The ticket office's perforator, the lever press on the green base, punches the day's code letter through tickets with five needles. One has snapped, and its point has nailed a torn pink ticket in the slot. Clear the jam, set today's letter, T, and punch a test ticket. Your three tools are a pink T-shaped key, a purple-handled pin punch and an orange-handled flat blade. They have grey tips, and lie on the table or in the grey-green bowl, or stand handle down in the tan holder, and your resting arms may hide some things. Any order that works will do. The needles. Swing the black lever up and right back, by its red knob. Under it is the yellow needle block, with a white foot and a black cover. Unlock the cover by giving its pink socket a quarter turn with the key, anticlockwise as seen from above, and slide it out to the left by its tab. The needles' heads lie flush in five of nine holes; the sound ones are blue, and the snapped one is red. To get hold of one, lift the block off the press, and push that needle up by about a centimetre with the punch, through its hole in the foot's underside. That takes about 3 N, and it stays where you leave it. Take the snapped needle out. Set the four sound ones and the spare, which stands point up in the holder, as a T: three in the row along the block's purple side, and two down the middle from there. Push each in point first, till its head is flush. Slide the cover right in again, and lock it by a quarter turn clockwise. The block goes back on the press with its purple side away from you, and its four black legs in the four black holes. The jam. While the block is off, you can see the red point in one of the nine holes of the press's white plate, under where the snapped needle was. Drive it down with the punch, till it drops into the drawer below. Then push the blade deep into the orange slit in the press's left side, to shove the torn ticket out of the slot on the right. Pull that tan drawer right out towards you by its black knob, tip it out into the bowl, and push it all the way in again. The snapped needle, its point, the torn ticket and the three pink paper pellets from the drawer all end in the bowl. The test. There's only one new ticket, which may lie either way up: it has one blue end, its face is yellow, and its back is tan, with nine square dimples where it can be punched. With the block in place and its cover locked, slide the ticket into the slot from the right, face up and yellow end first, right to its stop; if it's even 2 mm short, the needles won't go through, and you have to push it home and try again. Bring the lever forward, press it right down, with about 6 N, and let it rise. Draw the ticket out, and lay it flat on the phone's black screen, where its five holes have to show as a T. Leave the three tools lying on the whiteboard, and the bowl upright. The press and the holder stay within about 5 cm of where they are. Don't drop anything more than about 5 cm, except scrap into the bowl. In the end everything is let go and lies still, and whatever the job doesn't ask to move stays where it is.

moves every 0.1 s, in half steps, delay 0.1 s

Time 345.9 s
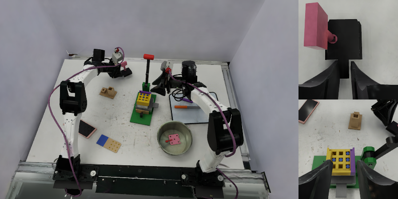C558 R502682386404519521521499598036 L454722440569557545555500416016

L502514499
L502514499
L501514497
L501518494
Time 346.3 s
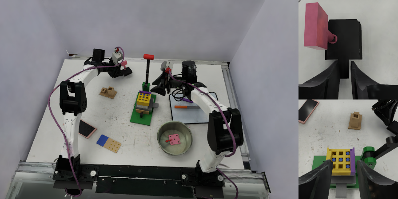C558 R502682386404519521521499598036 L454721441569556546555501416016

L498518494
L498518494
L497516495
L498512497
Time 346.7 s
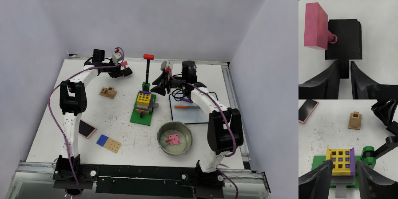C558 R502682386404519521521499598036 L455722440570555545554501416016

L499510498
L499508498
L499508498
L499508498
L500506500
L500506500
L500506500
L500506500
L500506500
L500506500
L500506500
L500506500
L505484478498508501490
L511464455499518503490
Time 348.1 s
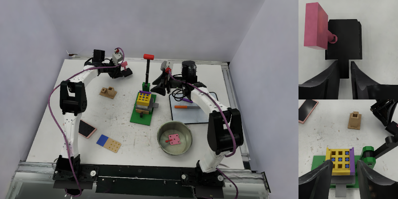C558 R502682386404519521521499598036 L455723440570556545554500416016

L518432421499532503490
L526396397499542503490
L523386415506536501490
L530360411511540498490
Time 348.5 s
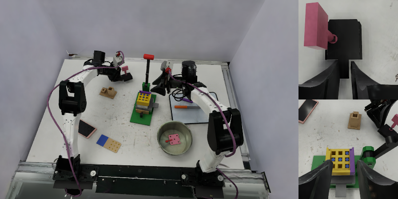C558 R502682386404519521521499598036 L456721429573560532542497409016

L532356403511544498490
L533356383504550499490
L528380408504540499490
L528374400505542497490
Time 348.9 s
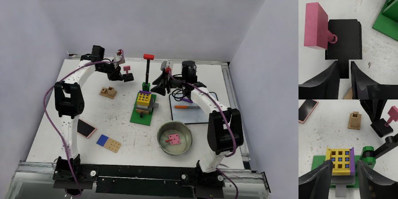C558 R502682386404519521521499598036 L460707419578560519524500403016

L523388394503540498490
L522394385502542499490
L522400388502540499490
L525426388502540496490
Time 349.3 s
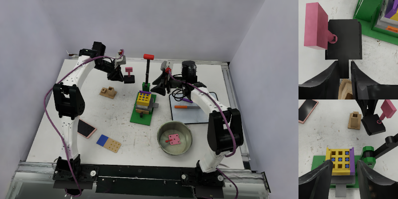C558 R502682386404519521521499598036 L462699410579561507509500400016

L522452392502538496490
L518472400501534497490
L514480416499528496490
L513482432499522496490
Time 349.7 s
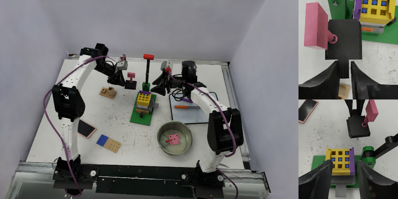C558 R502682386404519521521499598036 L465697398579561494492501400016

L511482440499518496490
L509480444499516496490
L509470451501512494490
L510468457501508494490
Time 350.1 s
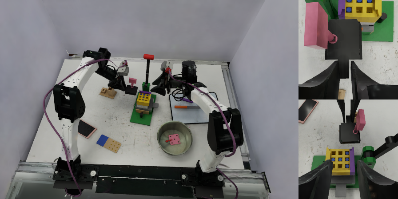C558 R502682386404519521521499598036 L466700393578562487483501402016

L511470462498506494490
L512472468500504493490
L511476473500504493490
L510480475501502494490
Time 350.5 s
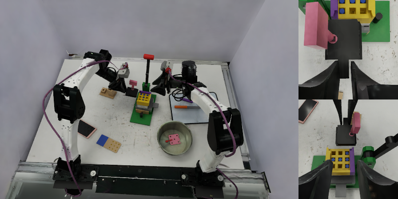C558 R502682386404519521521499598036 L466702391577562485481499402016

L507476478501502494490
L507470478503502493490
L506464480503502493490
L506462477501502494490
